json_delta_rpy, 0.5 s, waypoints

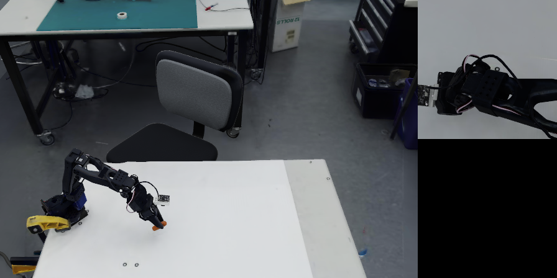R 272 129 54, 46 20 -87, -71 67 -22, 14. Camera 807 -232 949, -51 54 -67, 73 69 -1

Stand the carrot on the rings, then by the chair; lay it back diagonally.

{"arm": {"position": {"x": 15.3, "y": -73.0, "z": -2.1}, "rotation": {"roll": -9.1, "pitch": 13.3, "yaw": -7.3}, "grip": 0.00}}
